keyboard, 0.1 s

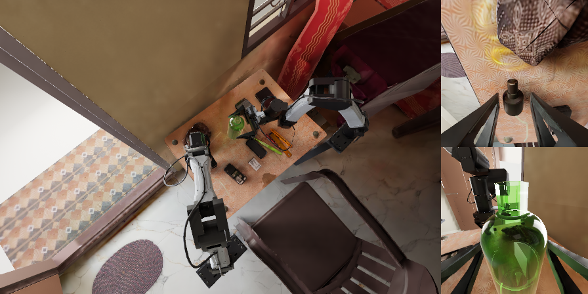R 65 861 327, -94 -3 -33, -33 1 94, 98. L -71 933 157, 0 100 -1, 83 1 55, 51. Camera 958, 0 96 26, 100 0 0

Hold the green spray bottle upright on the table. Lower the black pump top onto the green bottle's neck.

L> x1
